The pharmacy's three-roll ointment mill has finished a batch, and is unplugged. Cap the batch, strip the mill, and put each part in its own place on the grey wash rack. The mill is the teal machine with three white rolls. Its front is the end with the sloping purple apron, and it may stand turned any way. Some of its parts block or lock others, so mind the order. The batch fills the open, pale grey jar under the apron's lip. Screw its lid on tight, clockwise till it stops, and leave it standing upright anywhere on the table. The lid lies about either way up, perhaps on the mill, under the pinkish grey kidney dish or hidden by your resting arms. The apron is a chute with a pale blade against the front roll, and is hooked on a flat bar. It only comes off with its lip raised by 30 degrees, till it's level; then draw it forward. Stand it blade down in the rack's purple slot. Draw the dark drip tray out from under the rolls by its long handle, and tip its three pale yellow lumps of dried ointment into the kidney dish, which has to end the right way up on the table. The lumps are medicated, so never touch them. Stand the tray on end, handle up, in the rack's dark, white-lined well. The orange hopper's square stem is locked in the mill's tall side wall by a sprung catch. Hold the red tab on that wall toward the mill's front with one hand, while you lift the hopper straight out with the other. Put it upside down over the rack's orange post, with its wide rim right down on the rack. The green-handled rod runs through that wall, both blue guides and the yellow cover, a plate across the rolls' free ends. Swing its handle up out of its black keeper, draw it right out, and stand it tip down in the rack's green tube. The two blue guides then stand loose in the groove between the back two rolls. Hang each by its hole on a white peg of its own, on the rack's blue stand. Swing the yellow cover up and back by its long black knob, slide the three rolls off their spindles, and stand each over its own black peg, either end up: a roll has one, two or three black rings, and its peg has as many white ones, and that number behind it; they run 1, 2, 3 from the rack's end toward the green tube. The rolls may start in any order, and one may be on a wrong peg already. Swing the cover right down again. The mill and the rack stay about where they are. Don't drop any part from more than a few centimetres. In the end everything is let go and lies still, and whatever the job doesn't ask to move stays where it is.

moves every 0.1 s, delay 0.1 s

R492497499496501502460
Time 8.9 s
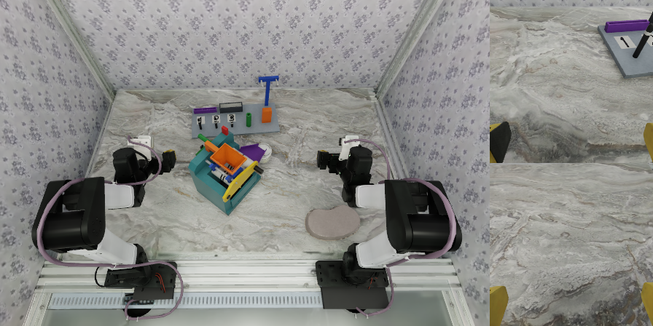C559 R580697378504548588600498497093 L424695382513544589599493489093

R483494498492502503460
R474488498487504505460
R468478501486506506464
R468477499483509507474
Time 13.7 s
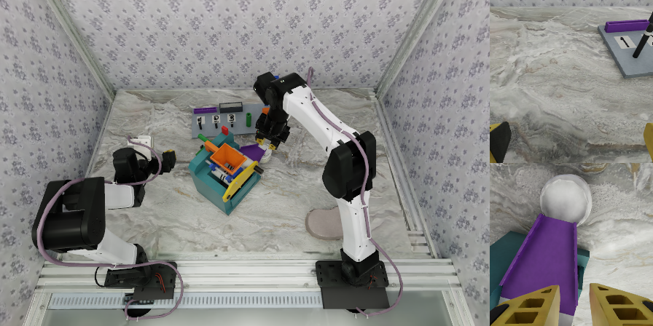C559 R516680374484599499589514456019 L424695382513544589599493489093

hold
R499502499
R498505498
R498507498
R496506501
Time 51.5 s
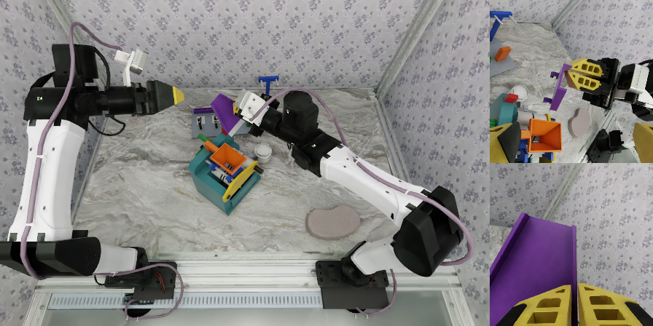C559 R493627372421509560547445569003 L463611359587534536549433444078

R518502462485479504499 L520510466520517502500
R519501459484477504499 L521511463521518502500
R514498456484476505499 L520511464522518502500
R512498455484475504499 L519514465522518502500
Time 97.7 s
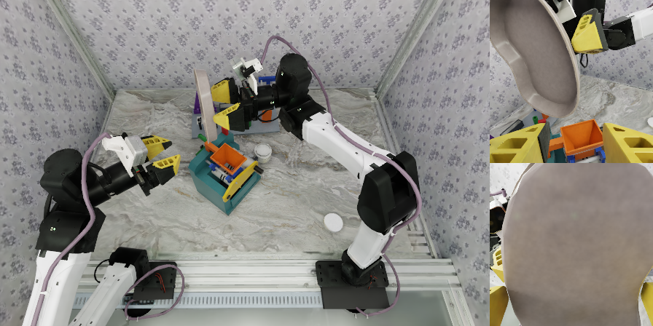C559 R479615356403496475475528593093 L463620332581507558557509418036

R485495494502496505500
R486497495502497505500
R489498498503498505500
R491498500503499504500
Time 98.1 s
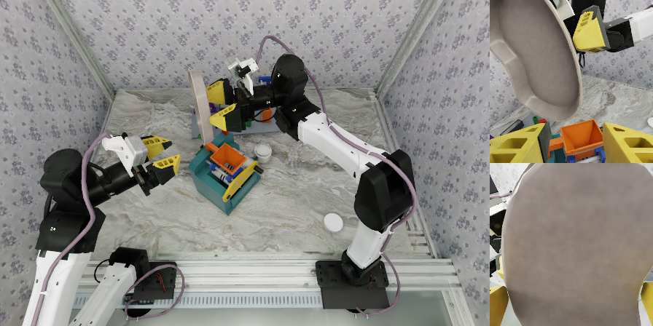C559 R477614354404495471471528591093 L463620332581507558557509418036

R492498500503499504500
R492498500503499504500
R492499500503500504500
R493499500503500503500
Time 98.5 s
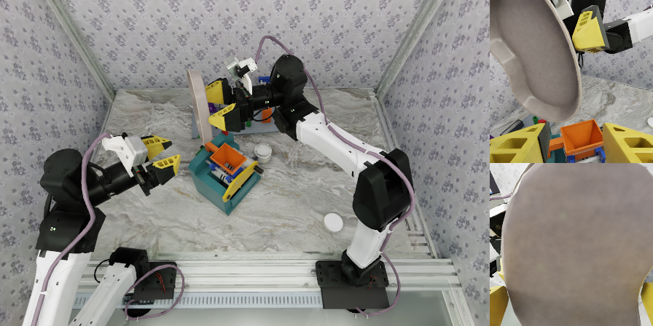C559 R476614354405494470470528591093 L463620332581507558557509418036

R496497500503501503500
R498496501503501503500
R500496502502502502500
R499498503
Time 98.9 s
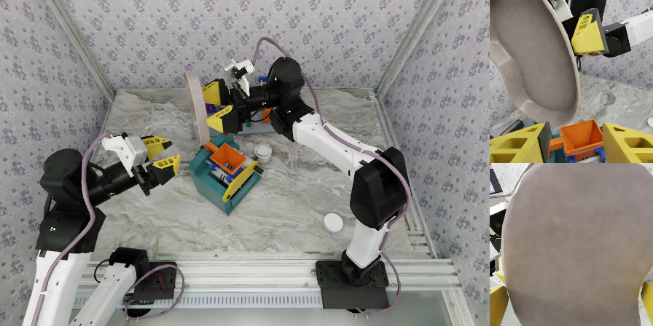C559 R475614354405493469468525591093 L463620332581507558557509418036

R499499503
R500500502
hold
hold
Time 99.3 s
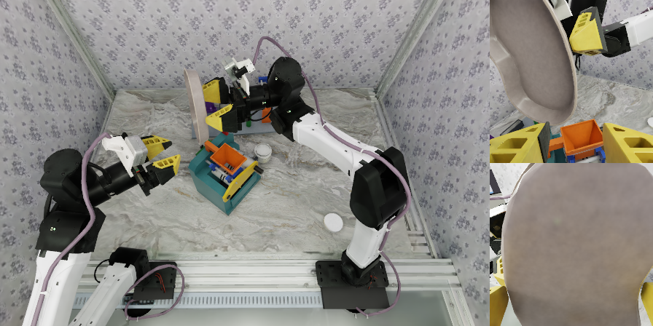C559 R475613354405492470469524592093 L463620332581507558557509418036

hold
hold
L503501501
L506502502500501499500
L508502504
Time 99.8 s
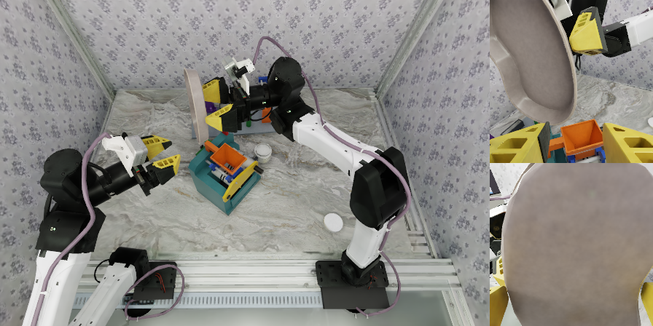C559 R475613354405492470469524592093 L463620332582507558557509418036

L508502506
L508501509
L508501510
L508501510
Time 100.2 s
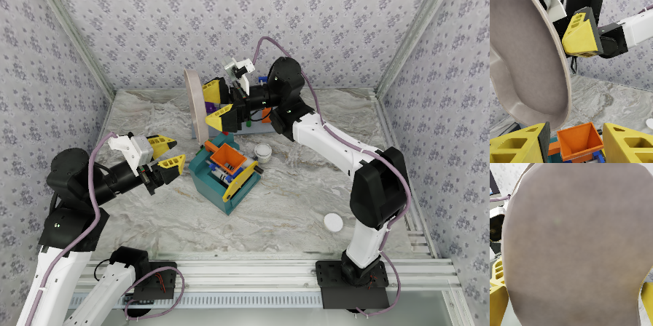C559 R475614354405492471470525592093 L466620333582507556556509417036

L507501510
L507500510500499498500
L508500509
L509500509
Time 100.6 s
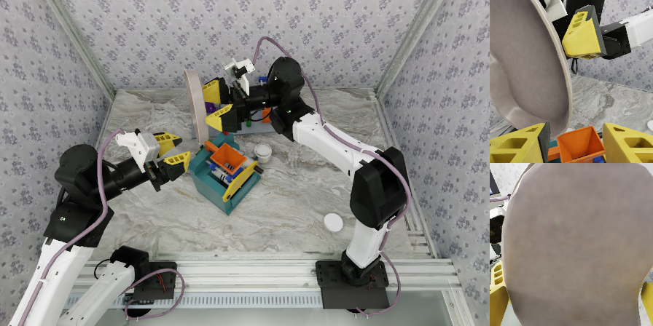C559 R475614354405493471470525592093 L468621335582507556556508417036

L509499508
L508499509
L508499509
L508499509
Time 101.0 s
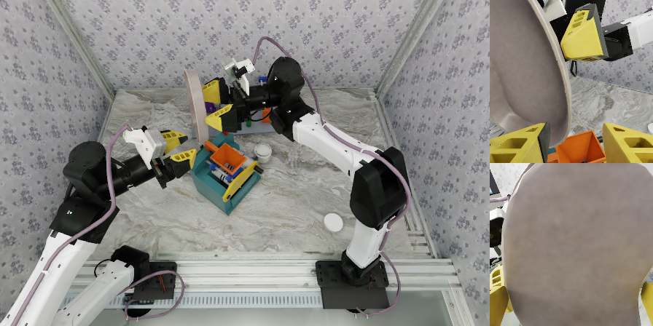C559 R475614354405493471470525592093 L471621337583506556555508417036

L508499508501500498500
L508499508
L509499508
L510498507
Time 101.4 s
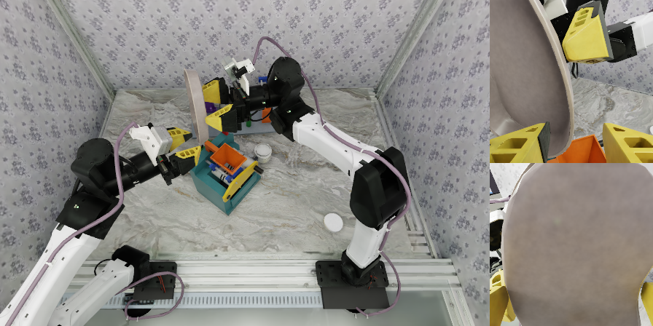C559 R475614354405493471470525592093 L473622339583506556555508417036

L509497507
L506497505
L506496506
L507496505
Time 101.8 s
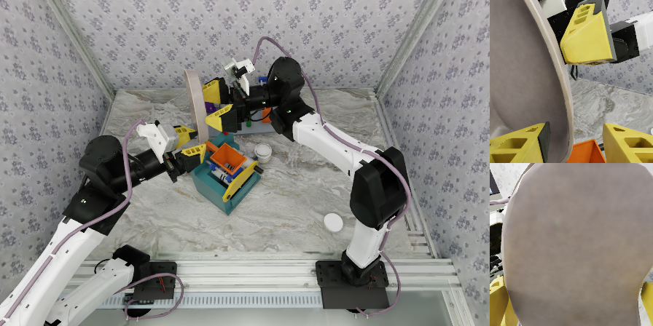C559 R475614354405493471470525592093 L476622341583506556555508417036

L506496504
L504496503
L502495502
L502494501
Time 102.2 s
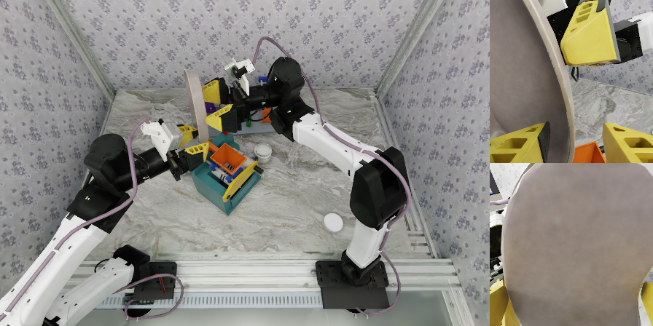C559 R475614354405493471470525592093 L477623342583507556555507417036

L502495500
L502495500
L501496500
L501497500
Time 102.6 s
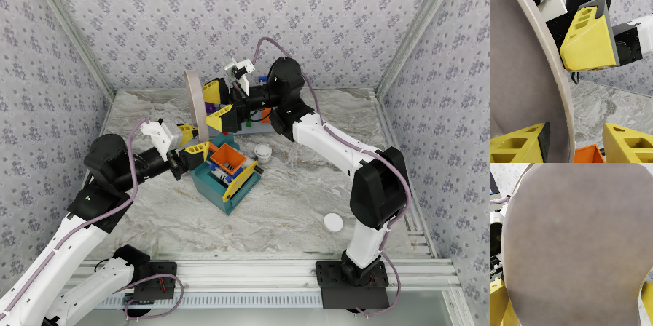C559 R475614354405493471470525592093 L477622342583505556556508417036

hold
hold
hold
hold
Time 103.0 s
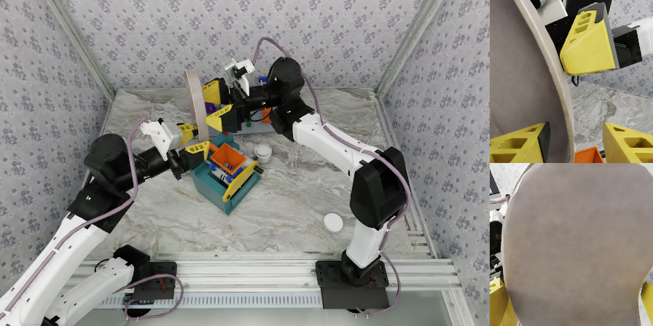C559 R475614354405493471470525592093 L477622342583505556556508417036

L500500500500500499464
L499499500500500499464
L500500500500500499487
hold
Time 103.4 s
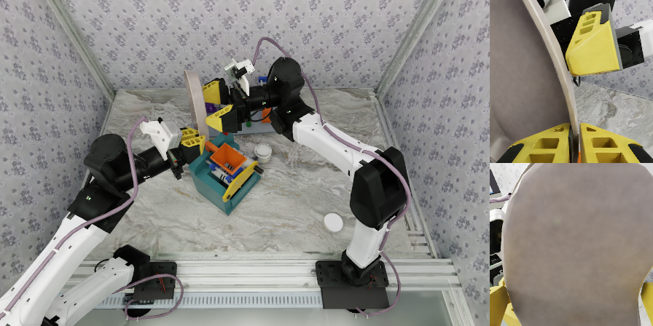C559 R475614354405493470469525592093 L477621342582504557556506418004

hold
hold
hold
hold
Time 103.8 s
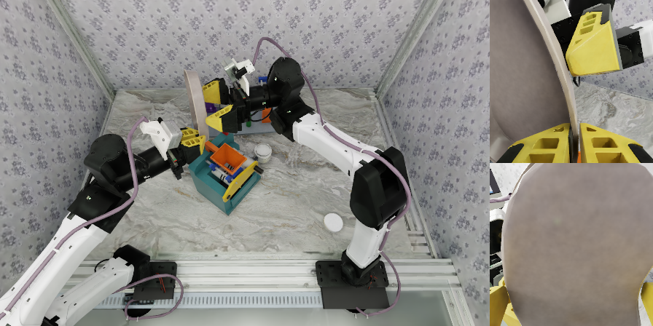C559 R475614354405493470469525592093 L477622342582504557556506418004

hold
hold
hold
R499499500499500500514
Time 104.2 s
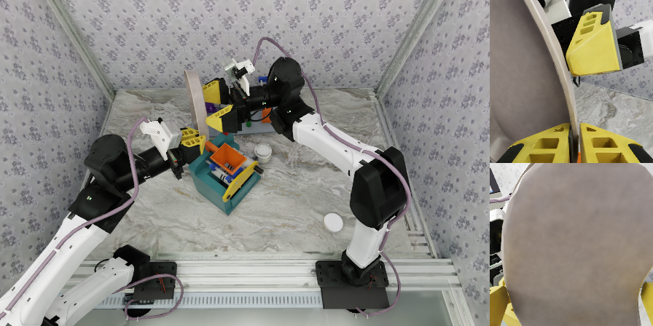C559 R475614354405493470469524592093 L477622343582504557556506418004

hold
hold
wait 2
R513501506
R527502512
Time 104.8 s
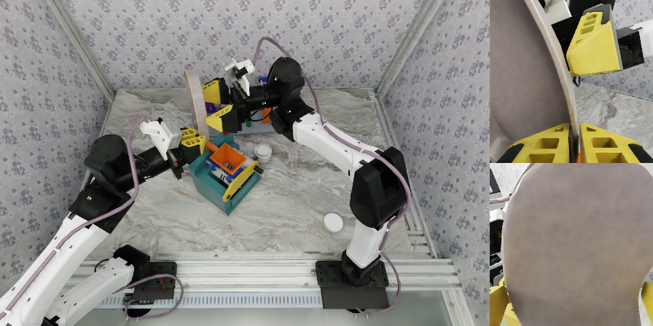C559 R475614354405493470469525592093 L477622343582504557556507418004

R530503511
R537503512502500500500
R538502506503498500500
R528502499504497499491 L499498499
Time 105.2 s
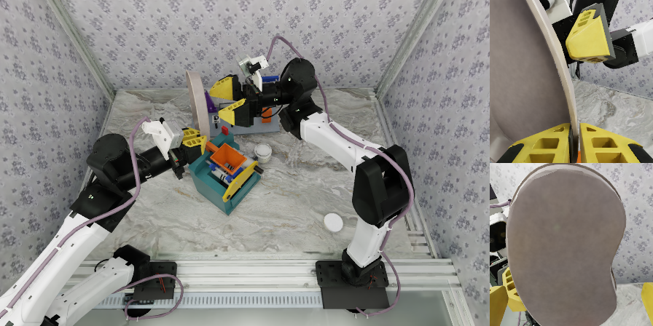C559 R485616360404491474473529592093 L478623343582505556556506417004

R519501496505498499491 L499498499
R509505492506499498495 L497499486498501504497
R505509491505501497500 L496501473496503507497
R505518494505504495500 L496502460495504511497
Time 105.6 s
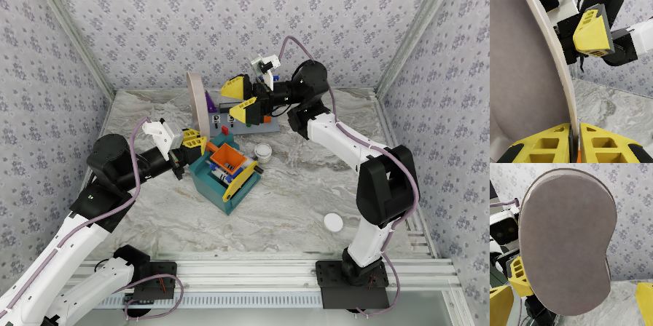C559 R489615360403492475474526593086 L478624341583508555555506416004

R505525498503507494500 L495499453495504513497
R505528502502508493500 L495501456494502513497
R509536505502511490500 L495510460492499516497
R513543506503514488500 L495518463491497518497
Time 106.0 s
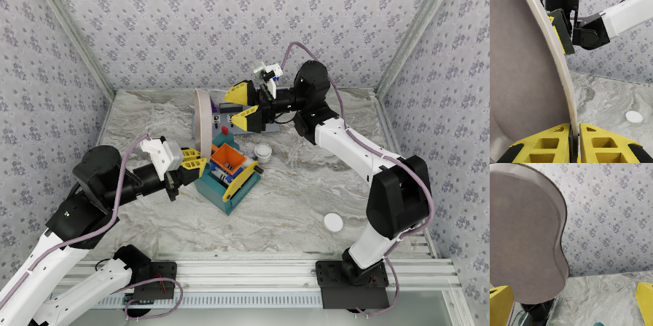C559 R490620359402498482482525595086 L479622324587517546545509411004

R514540504502513488500 L493517473493495516497
R520541505502513486500 L492518481494493516497
R526542506502513484500 L492516485495491515497
R526539504502511485500 L493510488496491512497
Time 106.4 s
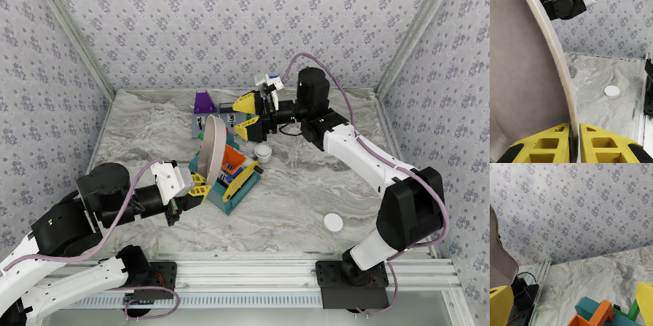C559 R494630360401510497500526597086 L481628312586533539538511408004

R530539502501509484500 L497512488497491513497
R533538500501507483500 L500516491497489515497
R534536499500506484500 L502516491497490514497
R537535498499505483500 L507520493498489515497
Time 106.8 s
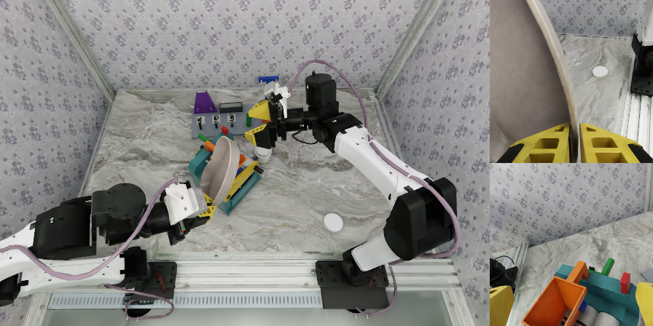C559 R502638362403523509514525596086 L484632303582544535533513406004

R539534496498504483500 L509522496499488515497
R540532495497503483500 L512522494499490516497
R542527494498501483500 L516524498500491515497
R542521493498500483500 L517524502500491514497
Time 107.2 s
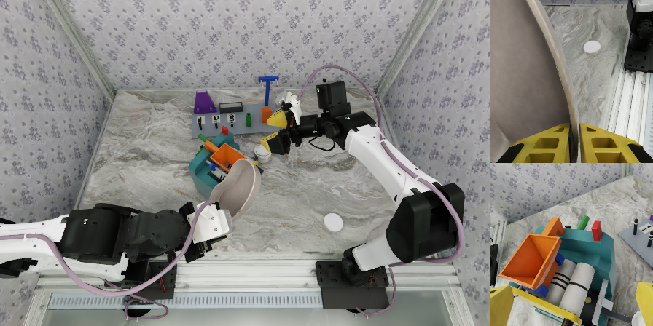C559 R516651363411543516529525592086 L492644297571562535530518406004

R542517493499499484500 L519526503501492514497
R529512492499497489500 L511512504501493508497
R529516492497497489500 L513511508501494507497
R532517493496497488500 L515513513501494507497
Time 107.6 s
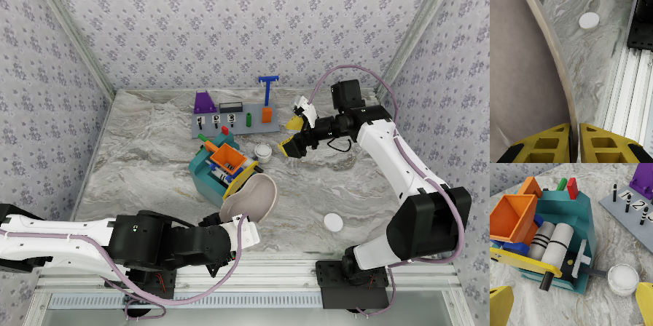C559 R527655363419556519536520591086 L498654296560571536529522407004

R539519495495498486500 L522520515501494509497
R529516496495497490500 L518515514501495507497
R528519493493496490500 L520512515500496505497
R531521492492496489500 L524510517500497504497
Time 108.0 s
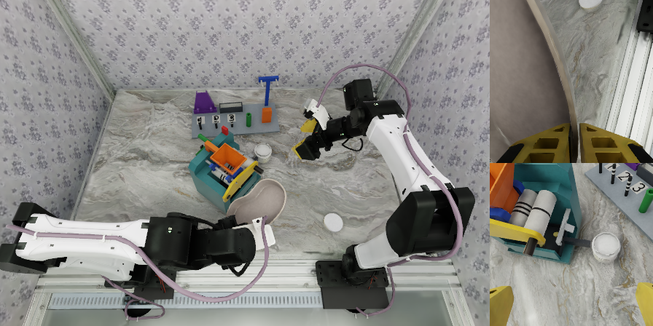C559 R537658363428566521541516590086 L503662297551578537528525407004

R539522493492497487500 L529516520500498506497
R529517493493497491500 L523513516500498505497
R528517490493496490500 L521514518500499505497
R530518489493496489500 L522513521500499505497
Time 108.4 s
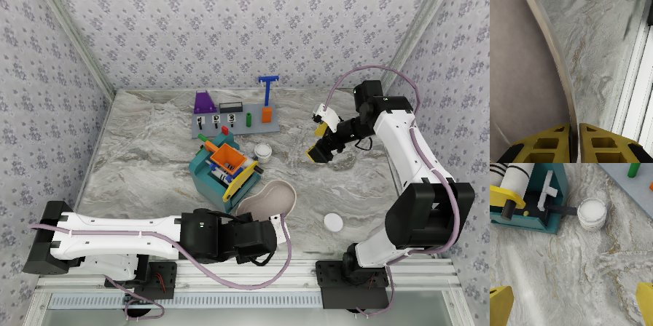C559 R549664362439577519545513588086 L510671301543583535526526407004

R537521490492497487500 L527518527500498507497
R527517491493497492500 L520514521500498505497
R526518489492496491500 L518515521500498507497
R528519486492496490500 L518516524499499508497
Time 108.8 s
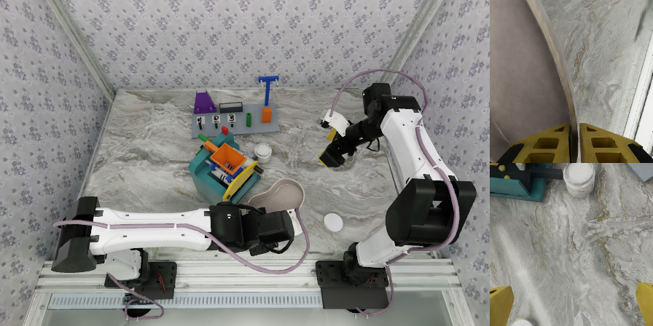C559 R560669361451586518548509587086 L516678306537587534524526407004

R534523484491496488500 L522521530499498510497
R525520486491497492500 L512519524499498509497
R525524481490496491500 L509520523499498512497
R526528477488496490500 L510520524499498514497
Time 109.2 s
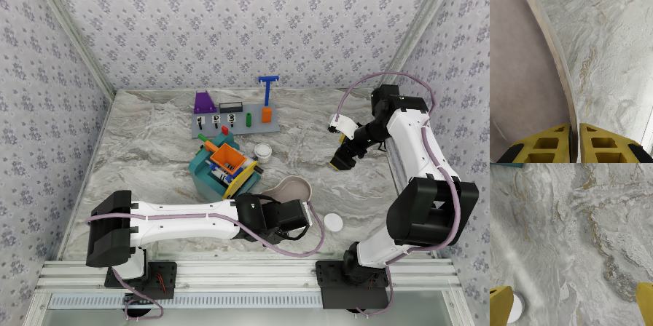C559 R569671361463591517550504587086 L522685312530590532523526406004

R531532473487497488500 L514524530498497517497
R532532471488497487500 L505530530498496521497
R532532469490497486500 L497530526497497524497
R530529470492496486500 L492526521498497524497
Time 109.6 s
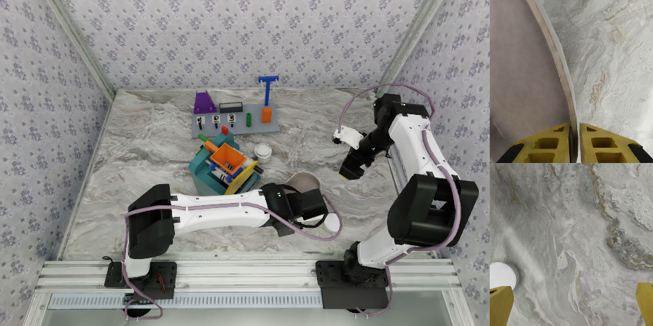C559 R580682353479598507551505586086 L533693321520593531522527406004

R527524472495496486500 L488522516498497521497
R522519475497496488500 L483520513499497519497
R518517478497496490500 L479518510499497518497
R514514481497496492500 L480515510500497516497
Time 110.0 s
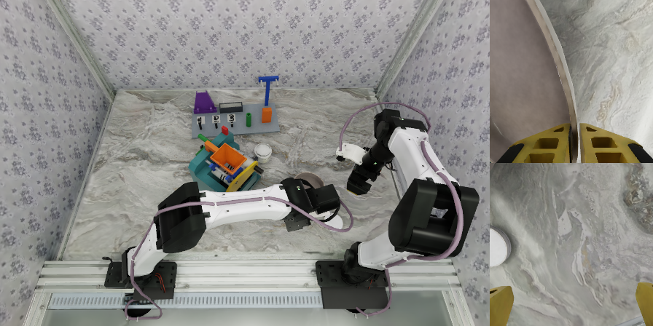C559 R587689345494600503551500586085 L536698324511595529519527406004

R511512484497496494500 L481513510500497515497
R509510485497496496500 L481511510501497514497
R505507488497497498500 L481508510501497513497
R502504491498497500500 L480510509501497512497
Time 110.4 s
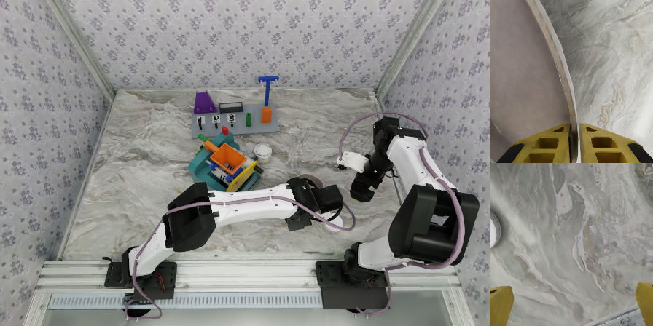C559 R591691342503600502551497586085 L537700324507596528518527405004

R499503492498497502500 L479511509502497511497
R497503492497497503500 L480514509502497511497
R497503492497497504500 L480516509502497511497
R497503492496497504500 L480519509502497511497
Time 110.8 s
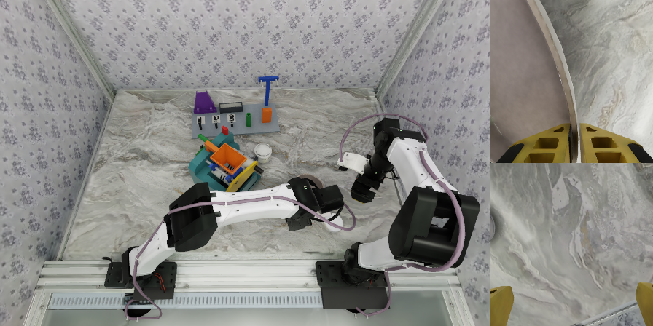C559 R591691342504600503551495586085 L537701325507596528518527405004

R496503492496497504500 L479519509502497511497
R494502493497498504500 L479517509502497511497
R494502493497498503500 L480515509502497510497
R495502494497499503500 L481514509502497510497
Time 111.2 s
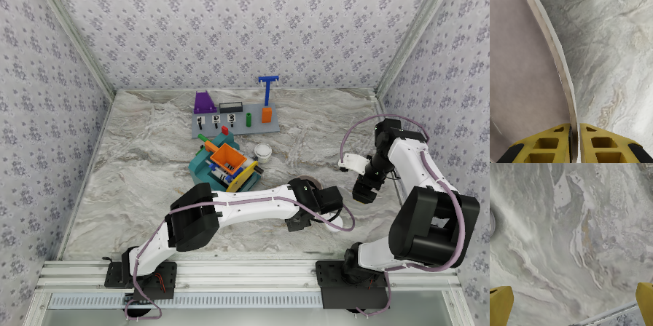C559 R592692342503600503549496587085 L536702324505596528518527405004

R497501495498500502500 L481514509502497510497
R498500497 L481514509502497510497
L482512508502497509497
L486506505501498507497
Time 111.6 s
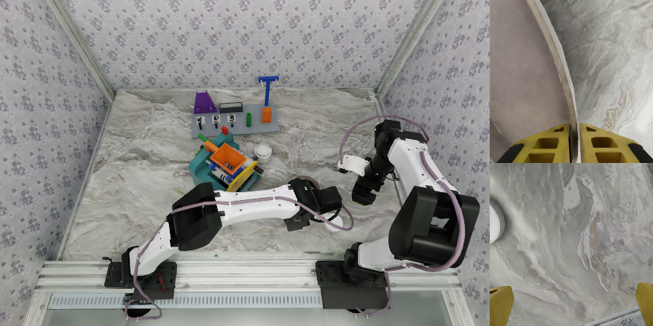C559 R591692341501600501548499588085 L535705326502596529518528406004

L489502501500499505497
L492500498500499503497
L496499498
L497499498
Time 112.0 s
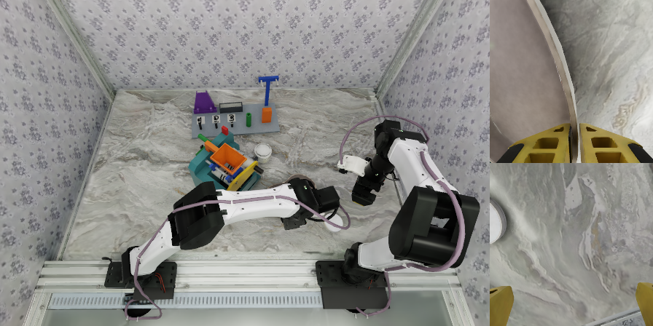C559 R590692340501600500548499588085 L532706327497595530517530406004

L499499498
L500499499
L501499499
L501498499
L501498499
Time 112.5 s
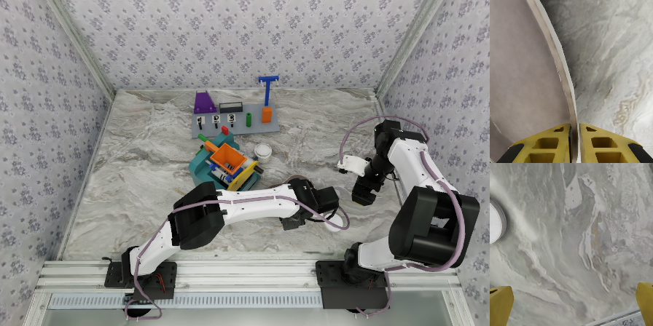C559 R590692340501600500548499588085 L531706327497595530518530406004

L501498499
L502498499
L502498499
L502498499
L501502499499501500497
L500506499499501501497
L500508499
L500511498499501502497
L499514498498501503497
L499516498498501504497
L498518498498501504497
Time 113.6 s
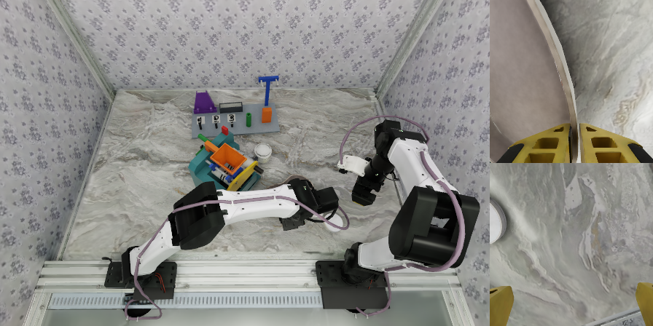C559 R590692340501600500548499588085 L531707327496595530518530406004

L499514498498501503497
L500510498
L501508499
L501508498
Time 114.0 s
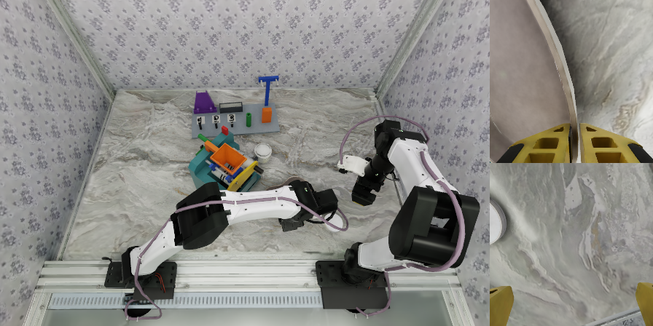C559 R590692340501600500548499588085 L530709327494595529517530406004

L501507498
L501508498
L501507499
L501504499
L502502499
L502502499
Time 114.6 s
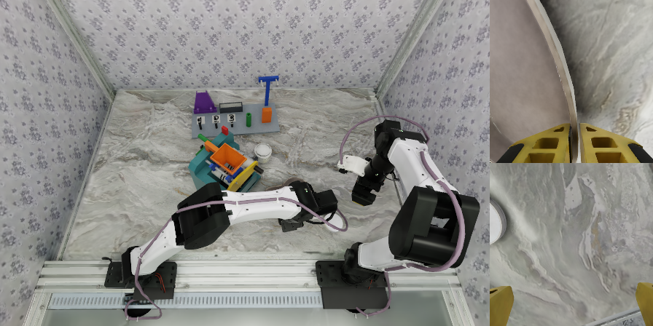C559 R590692340501600500548499588085 L530710327493595529517530406004

L502502499
L501502499
L500502499
L500502498
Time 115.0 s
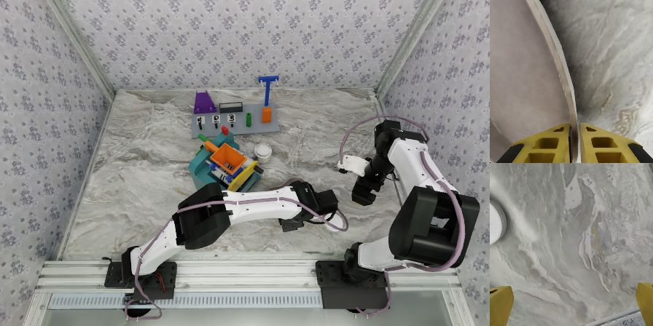C559 R590692340501600500548499588085 L531711327493595529517530406004

L500502499
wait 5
L500501499500500501515
L500501499500500501515
L500500500500500500511
L501492502
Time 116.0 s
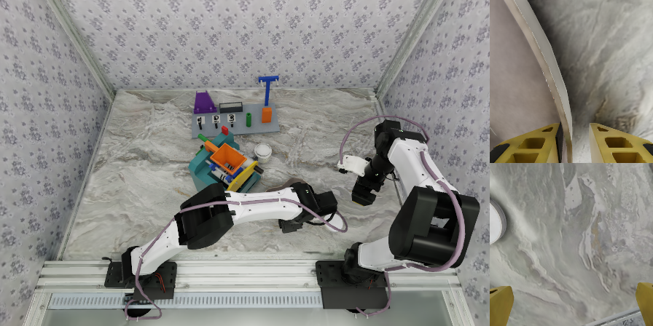C559 R590692340501600500548499588085 L530713326491596527515528405018

L501491502
L501491501
L503477496
L504463491
L504463493
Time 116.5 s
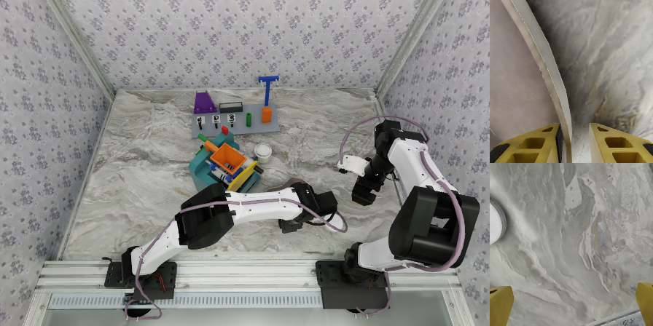C559 R590692340501600500548499588085 L530712326491596527515528405018

L503455491
L499451488
L498455490
R494504494501495503500 L493451490502500493540
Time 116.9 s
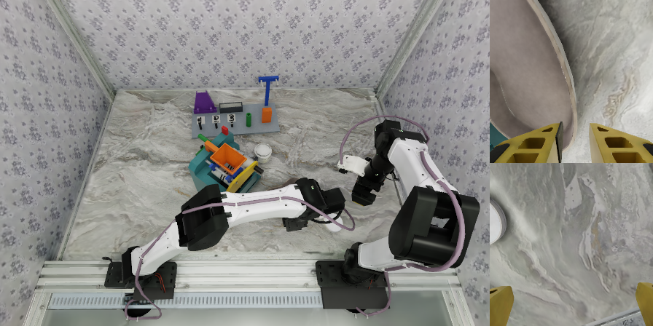C559 R590692340501600500548499588085 L533702324493596528515528405018

R488508487501490507500 L487449490503501489540
R488507488501490507500 L488457492503501490540
R484507487503486510500 L493455493505502483529
R480509485504483512500 L494459493506503478519
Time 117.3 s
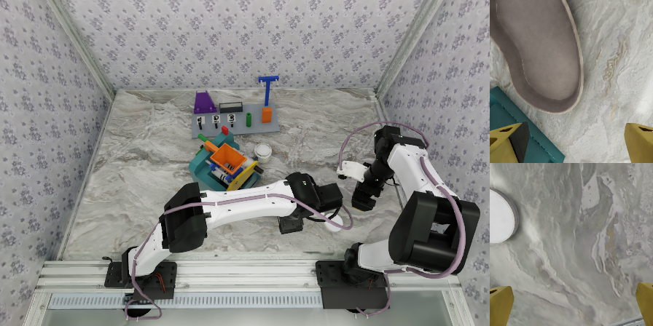C559 R589694336497600500543501590085 L528689323500596529517529406081

R481509486504484511500 L494470493505503482505
R478509485504482512500 L498461495506504477500
R476509484505480514500 L501458497508505472500
R480508487505483512500 L499468496506505478500
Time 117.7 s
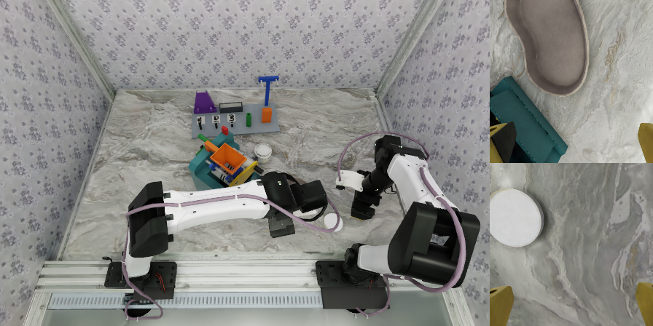C559 R584697330488599500530503595085 L520682320513594532518530406085

R478508485505482513500 L497463498507505475500
R476509484506480515500 L498461501508505472500
R472512477505477517500 L486463499509505470500
R470512475505476518500 L486457499510506467500
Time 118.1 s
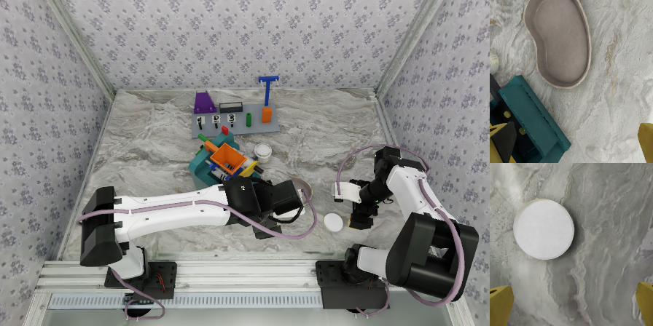C559 R580700324479598500517503598085 L514675318528589535519531407085

R476507484505481514500 L488455501511506465500
R483502493505487510500 L488456504511506465500
R489499500504492507500 L487459505511506466500
R491499500503495506500 L487460504511506466500
